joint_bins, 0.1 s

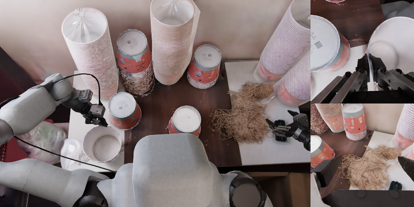R joints -130 53 109 120 50 -34 -54, 295 -460 291, 75 29 -59, 34 -94 -3, 100. L joints 102 31 -47 -108 -50 1 62, 319 245 183, -21 -40 -89, -97 20 14, 4. Camera -45 26 1333, 37 0 -93, -4 -100 -1

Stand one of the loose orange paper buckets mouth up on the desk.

128 128 128 128 128 128 128 255 132 135 123 128 131 121 130 0
